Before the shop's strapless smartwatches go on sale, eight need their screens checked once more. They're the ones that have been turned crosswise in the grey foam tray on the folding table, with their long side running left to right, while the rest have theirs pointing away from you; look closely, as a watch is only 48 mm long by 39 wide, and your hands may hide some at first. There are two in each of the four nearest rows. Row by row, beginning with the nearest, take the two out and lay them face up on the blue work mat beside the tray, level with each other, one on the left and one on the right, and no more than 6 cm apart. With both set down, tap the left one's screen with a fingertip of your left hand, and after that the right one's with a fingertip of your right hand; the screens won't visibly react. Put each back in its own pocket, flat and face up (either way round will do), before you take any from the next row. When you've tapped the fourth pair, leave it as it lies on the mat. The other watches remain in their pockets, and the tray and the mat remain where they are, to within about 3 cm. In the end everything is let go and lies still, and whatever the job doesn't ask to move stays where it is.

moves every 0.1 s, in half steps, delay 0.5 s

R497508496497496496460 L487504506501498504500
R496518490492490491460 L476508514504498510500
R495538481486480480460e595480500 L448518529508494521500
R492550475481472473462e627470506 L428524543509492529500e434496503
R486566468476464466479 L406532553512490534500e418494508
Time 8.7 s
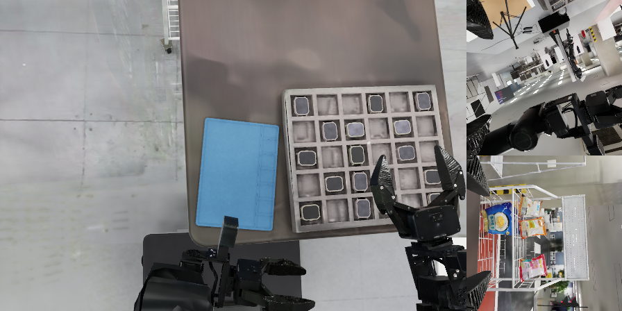C579 R595653280482502598598502518100e610636131 L570692208599491488487409461100e488650151

R485572462473460464489 L392538557515492538500
R489580461471458462500 L391540564515490540500
R488582464471458462500 L394542565515490540500
R488584466473458462500 L395544563515490540500e449492513
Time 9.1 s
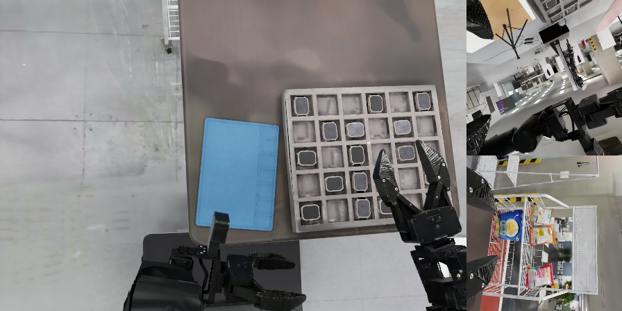C579 R593661277470515594595492531055e622633132 L561695214600504492500410457100e483650151

R486586466475458462500 L395548563515490538500e452490514
R483596462473458462500 L395552559513490538500
R483602460471458462500 L397556561513490538500
R483606462471458462500 L402558558514490536500
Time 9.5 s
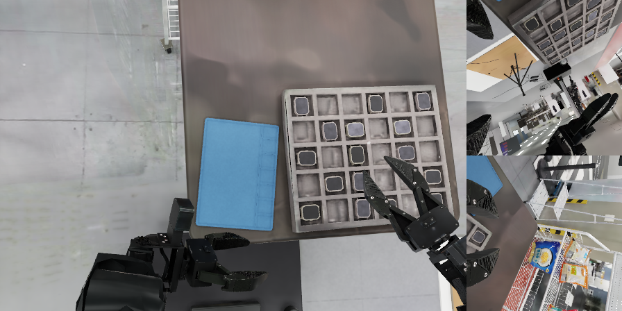C579 R590679268451544575576479561045e642628139 L540704226595532500528418450100e471648152

R484608464471458464500 L402562558514490536500
R481612463471458464500 L404566555512490534500
R483616462473458462500 L404564557512492534500
R484606466476462468500 L417558549509492531500
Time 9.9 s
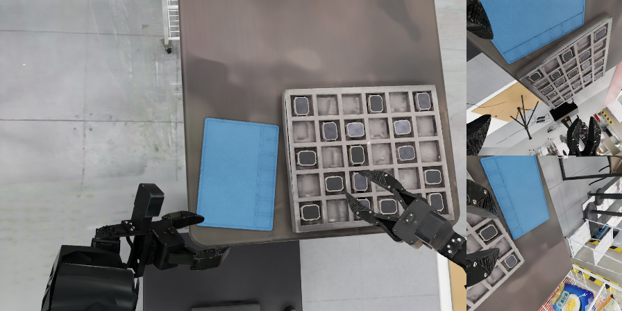C579 R587699260449572547546477585045e656627156 L519716238582557511553435445100e464647155

R485594470477466472500 L428550543508492525500
R493568481484478478500 L452536529507496517500
R494542489492486487500 L471524519504498511500
R501520494495494495500 L488510510
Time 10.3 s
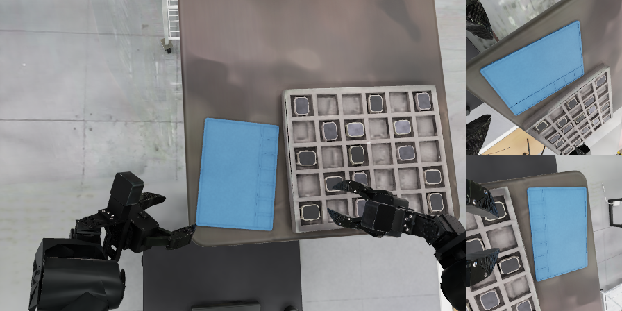C579 R585723252462591516513488598045e658633178 L498729249563574523571457444100e462647158

R500506498 L497502505
hold
hold
hold
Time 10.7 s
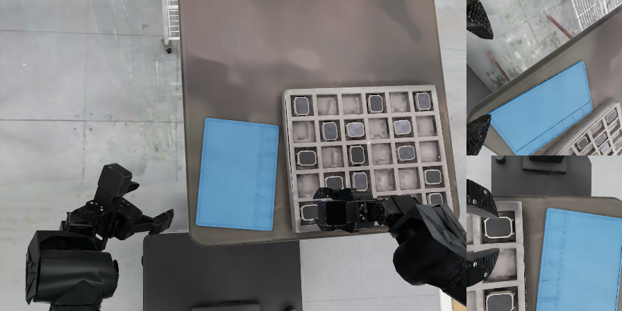C579 R582737247475597499494499600045e651639191 L487738256551581528578470445100e461648161

R501510494
R504518485
R505522485
R504524489
R501524496
R499526496
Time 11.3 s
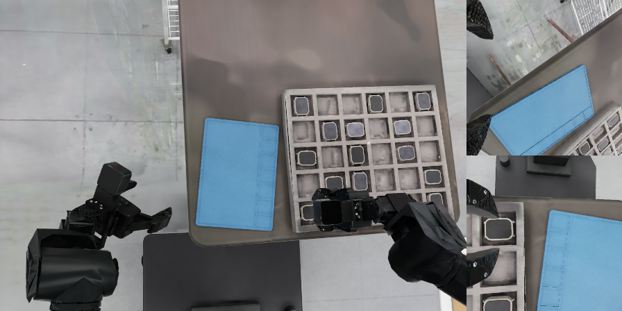C579 R583738247476597498493500600045e650640192 L487738256551581529578470445100e461648162

R499522496
R502516498
R502508500500500500484
R500502500500500500484
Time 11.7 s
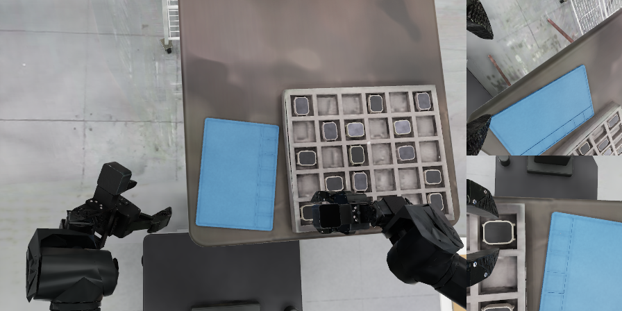C579 R583743245476597498494500600045e650641191 L487738256551581529578471445100e461648162

R498484500500500500488
R498468498500500500490
R492458503502500500490
R485458507502500500490
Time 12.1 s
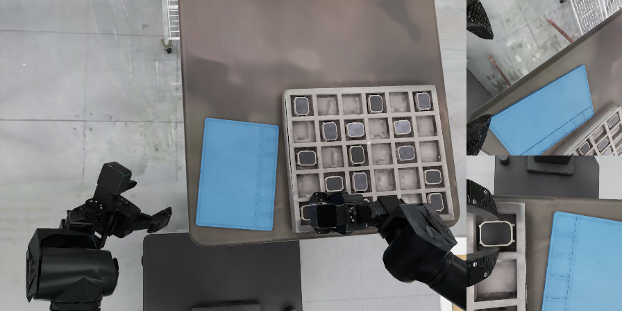C579 R583746245476597498494500600041e649641191 L487738256551581529578471445100e461648162

R458472513
R435486522
R403492525
R390496531
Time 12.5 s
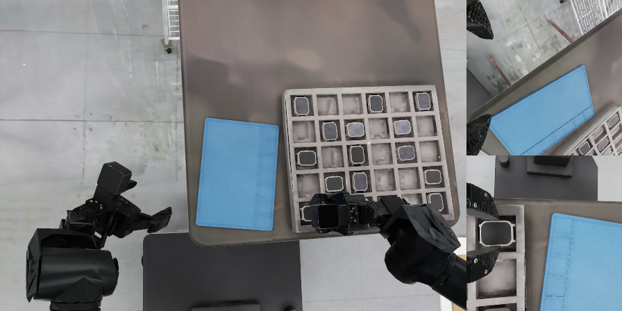C579 R583741245476597498494501600039e648641192 L487738256551581529578471445100e461648162

R380498535
R384500534
R386502534
R386504536
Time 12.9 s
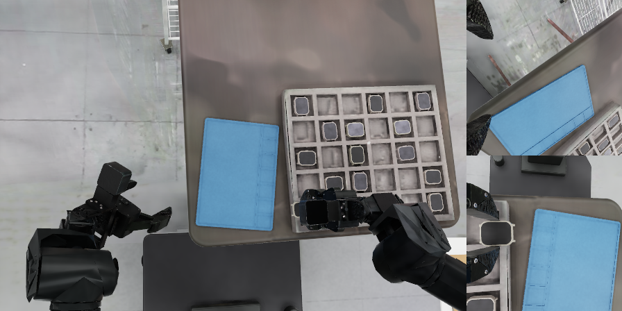C579 R570737249476597498494500600039e641645196 L487738256551581529578471445100e461648162

R402508531
R416508529
R445522520
R466530512
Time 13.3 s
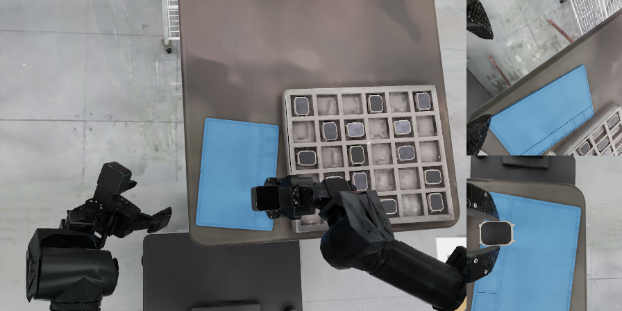C579 R545737255475597498494500600039e621651206 L487738256551581529578471445100e461648162

R492524503e484494515
R499506504e498494513
R503500508
hold
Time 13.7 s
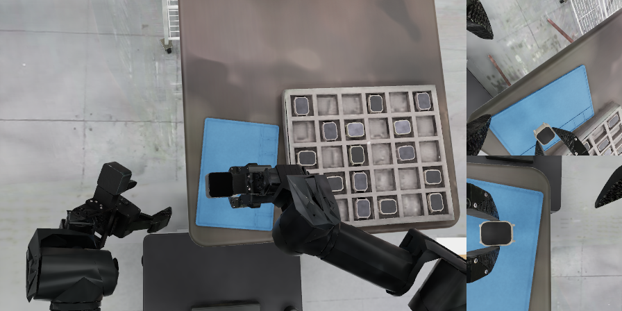C579 R526738261475597499493500600039e604651212 L487738256551581529578471445100e461648162

hold
hold
hold
R502520502
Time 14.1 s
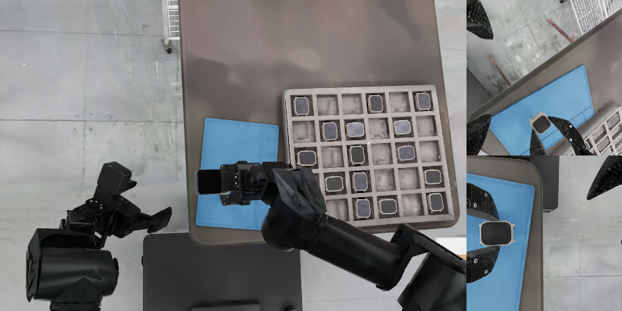C579 R525741262476597498494500600039e600650214 L487738256551581529578471445100e461648162

R504538501
R506540497
R504534497
R500522498498500500505e496494513
R502514498e500494514
R505506505502500498514
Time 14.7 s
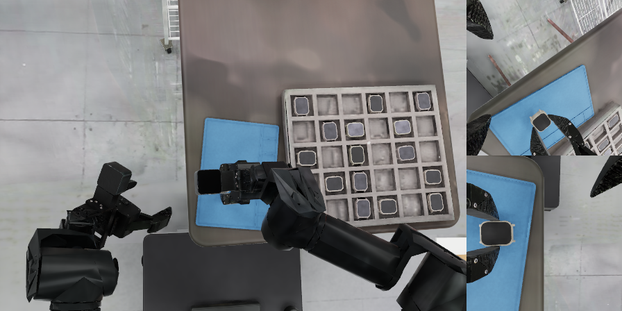C579 R525745262476597499493499600039e599650214 L487738256551581529578471445100e461648162

R504504501500500498505
R500488498
R498474498
R512456500
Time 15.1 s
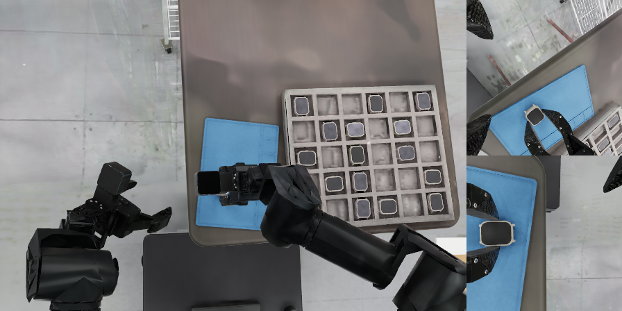C579 R525750262475597498493500600039e598650215 L487738256551581529578471445100e461648162

R530446499e560492516
R560452496e583492512
R582460494
R611478485502500498500
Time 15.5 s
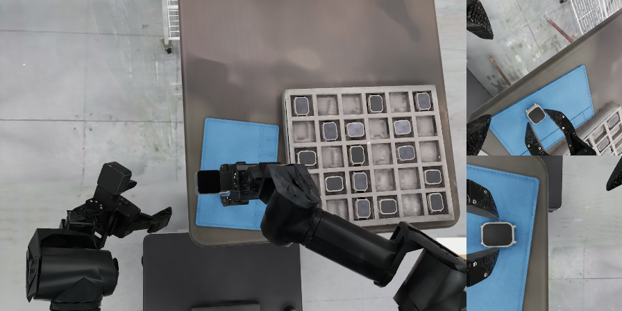C579 R525748262476597498493501600044e601649216 L487738256551581529578471445100e461648162

R621488481
R629494482
R629494482500500498500
R629494484
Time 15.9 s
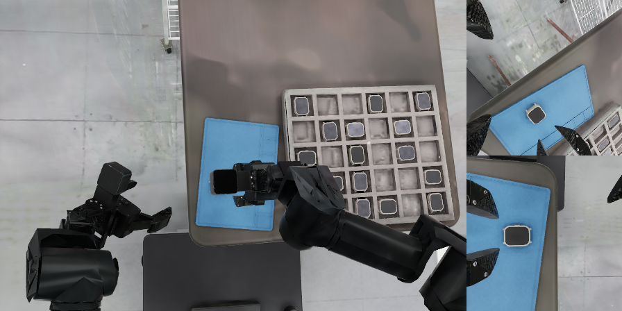C579 R538739261477597498493500600044e615648216 L487738256551581529578471445100e461648162

R627496482
R631498483500500498500
R631500483
R631500485500502498500
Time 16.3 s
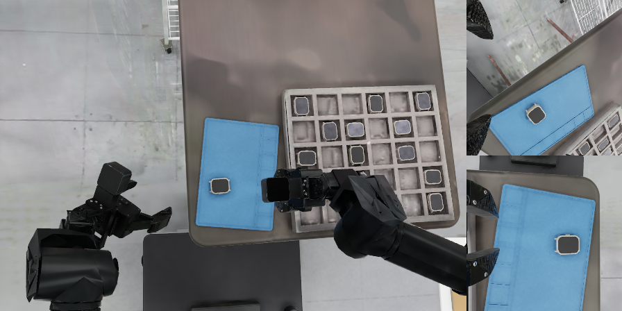C579 R565738257479598498493500600044e637643209 L487738256551581529578471445100e461648162

R635502485
R635504485501502496500
R639504484
R621506483499500496500
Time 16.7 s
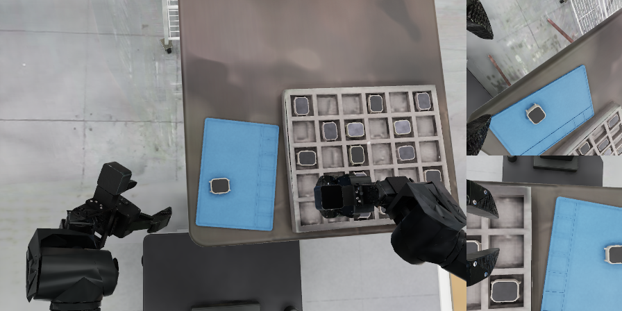C579 R592737254480598498492500600044e655633201 L487738256551581529578471445100e461648162

R612506489e523466480
R574512491e510486486
R554518495
R526518496
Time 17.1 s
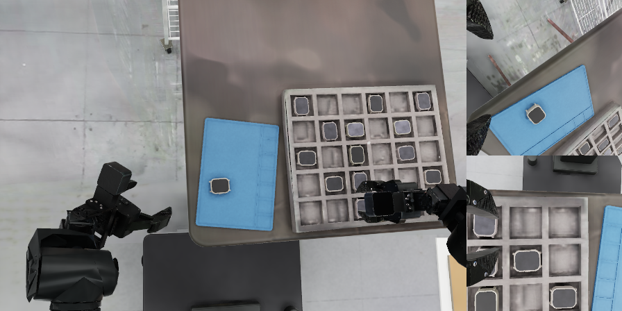C579 R618738250481598499493500600044e666621195 L487738256551581529578471445100e461648162

R515518495
R503512495
R502506498
hold
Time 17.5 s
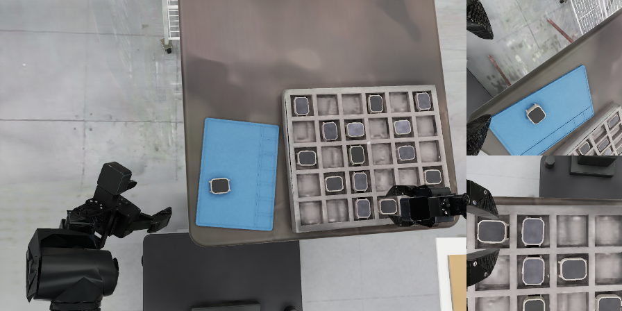C579 R635740249482598499492500600044e670615192 L487738256551581529578471445100e461648162

hold
hold
R500510498
R502522498
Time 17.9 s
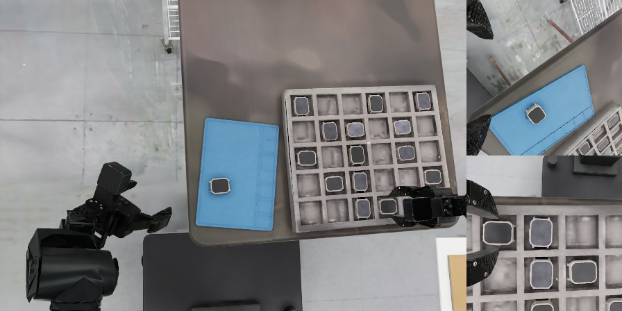C579 R637742249482598499493500600044e670616192 L487738256551581529578471445100e461648162

R502520498
R502514500
R500506502500500498484
R500502500500500498484
R500484500500500500488
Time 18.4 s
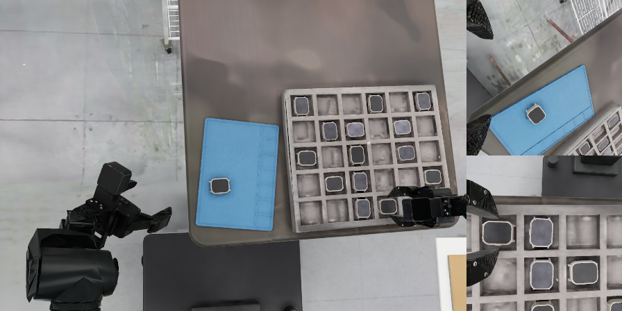C579 R637744248482598499493500600044e669617192 L487738256551581529578471445100e461648162

R498468500500500500490
R492460503500500500490
R482462503500500502490
R456476506
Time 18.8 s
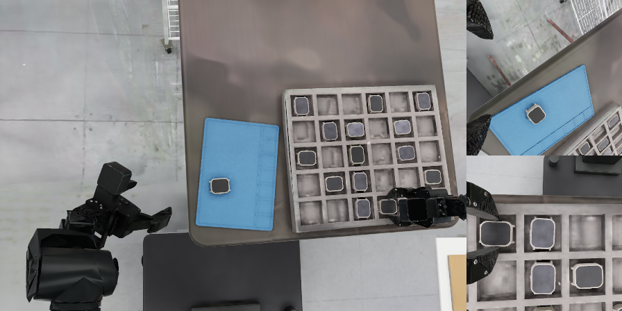C579 R637746248483599499493500600039e669618193 L487738256551581529578471445100e461648162

R435488509
R395492516
R379492517
R367492517
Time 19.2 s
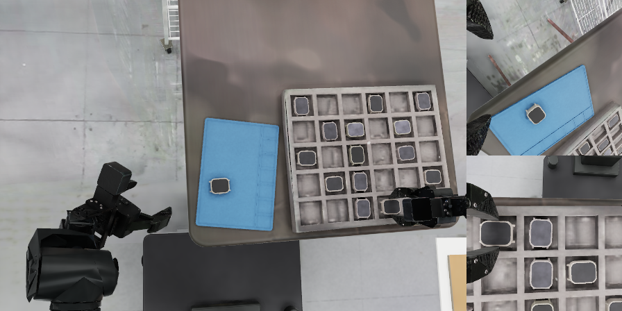C579 R635739249483598499493500600039e670616193 L487738256551581529578471445100e461648162

R373494518
R373494518
R373496518e428566527
R373496516e420564528
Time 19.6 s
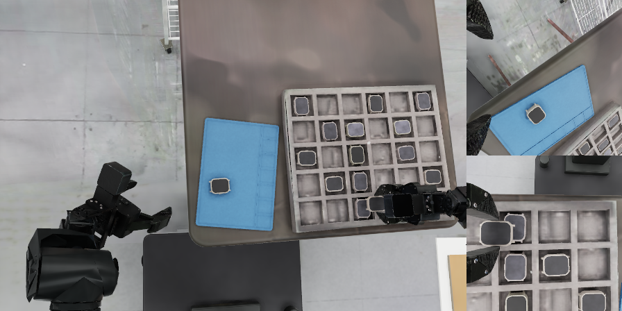C579 R618738251483599498493501600039e665622195 L487738256551581529578471445100e461648162

R376500513
R381502517
R381502519
R381504517
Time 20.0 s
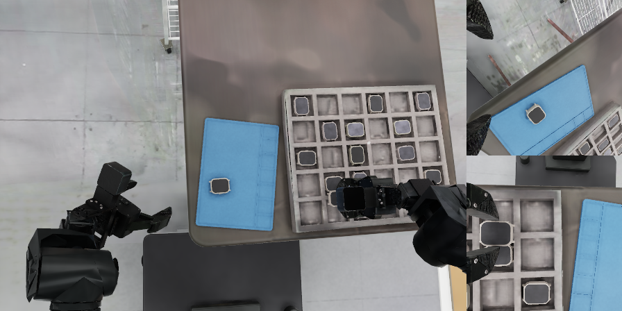C579 R592737255483599499493500600039e653635200 L487738256551581529578471445100e461648162

R381504517
R397506514
R411506515
R443518510
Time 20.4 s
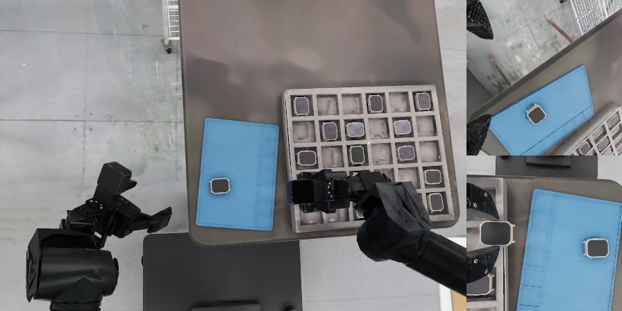C579 R566737258482598499493500600039e635645207 L487738256551581529578471445100e461648162

R465528508
R490524502
R498508500
hold
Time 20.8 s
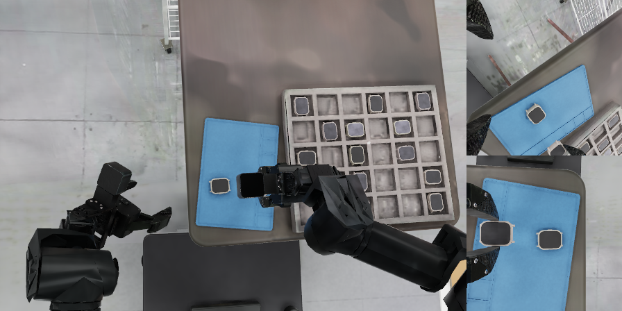C579 R543738261482598498493500600039e617649213 L487738256551581529578471445100e461648162

hold
hold
R500518502
R500536502
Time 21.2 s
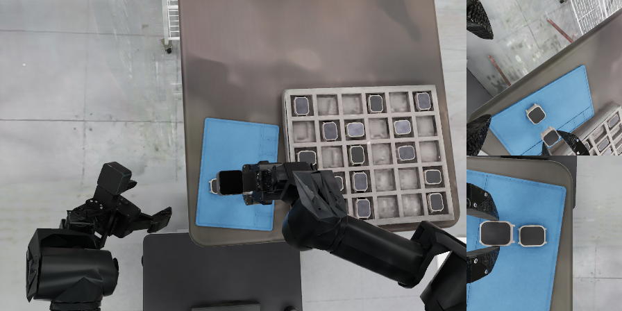C579 R539742262483598499493500600039e610650215 L487738256551581529578471445100e461648162

R502538498 L510496500500500500460
R503532495 L520492499500500500460
R502522498500500498505 L542492495500500498460
R502516498 L557494492500500498460
R500508498500500500514 L575496489500500498460
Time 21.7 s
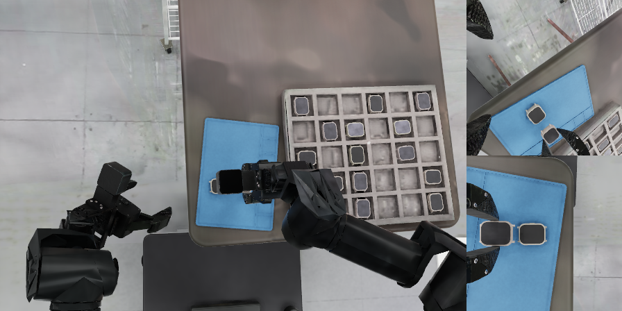C579 R539745263482598499493499600039e609650215 L487738256551581529578471445100e462649162

R502504498498500500505e504494511 L583498490500500500460
R499488496e511492514 L589500487500500498460e523506494
R505474503 L589500489500500498469e518504499
R498464500501500508500 L577504487498502498483
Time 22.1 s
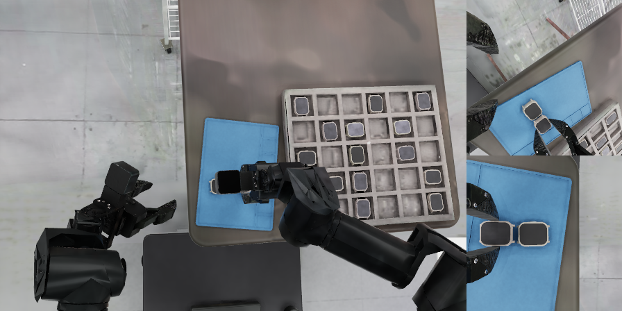C579 R539750263483599499493500600039e607650215 L493736256550581529579471445056e465649161

R498460500501500516500 L571504490
R502476498498500511500 L548514496
R500492498 L532524496
R497498496 L514518498e493500507
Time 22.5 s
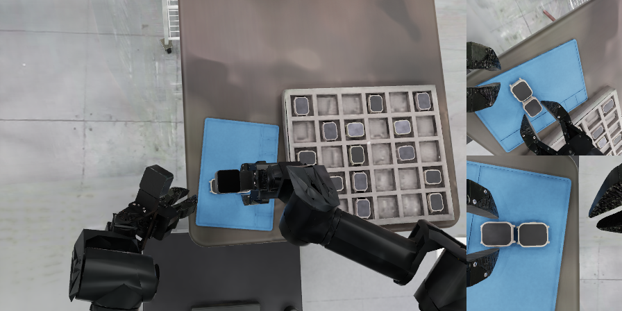C579 R539748262483598498493501600044e609649216 L509737255549582530579472446003e470651160

L506506499e487498506
hold
hold
hold
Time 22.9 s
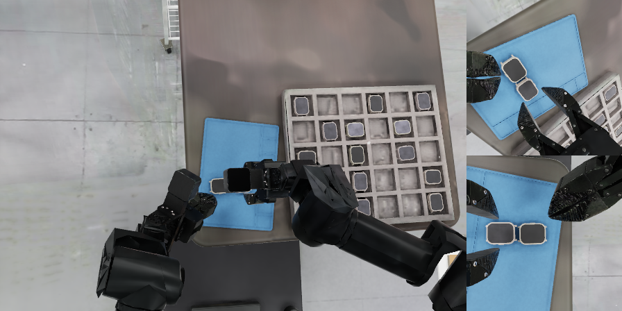C579 R539743263477597498493500600044e613649215 L519739253551581529578470446000e474652160

hold
L510510521
L517520540
L522524545
